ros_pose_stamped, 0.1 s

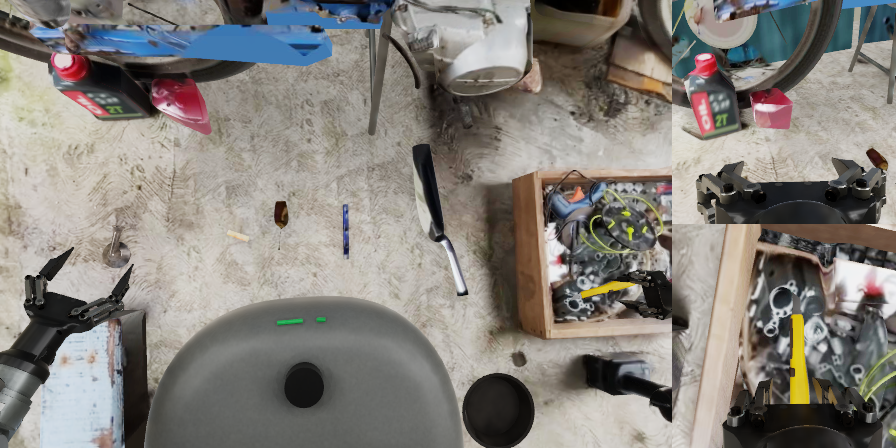R 213 -682 77, -1 1 -100, 97 24 0, 45. L 298 328 240, 77 -24 -59, -29 -96 2, 97. Camera 305 0 894, 7 -8 -99, -1 -100 7
right_pose: {position: {x: 0.2128, y: -0.6824, z: 0.0772}, orientation: {x: -0.616, y: -0.788, z: 0.000, w: 0.004}}
right_gripper: {position: 0.0452}
left_pose: {position: {x: 0.2983, y: 0.3276, z: 0.2405}, orientation: {x: 0.882, y: -0.126, z: 0.448, w: 0.074}}
left_gripper: {position: 0.0966}

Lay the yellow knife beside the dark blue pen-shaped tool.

right_pose: {position: {x: 0.2182, y: -0.6811, z: 0.0647}, orientation: {x: -0.612, y: -0.791, z: -0.001, w: 0.003}}
right_gripper: {position: 0.0455}
